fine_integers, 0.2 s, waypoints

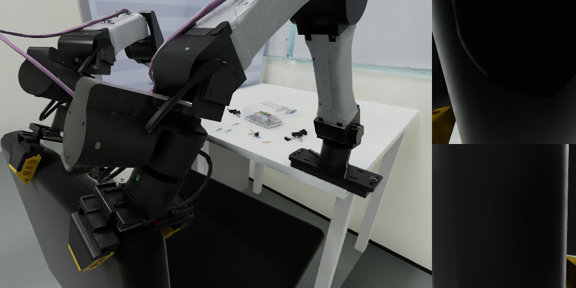R -479 -243 69, -35 29 -89, 94 11 -34, 77. L -504 -18 78, -50 -7 -86, -86 -12 50, 80. Camera -556 -500 330, 62 66 -43, 73 -69 0
-47869,-24272,6865,-18308,-19371,408,7740,-50427,-1825,7760,20388,-17756,-4761,7965

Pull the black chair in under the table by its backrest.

-47859,-24164,7444,-18258,-19266,394,7626,-50536,-1222,7668,20406,-17857,-4844,7610
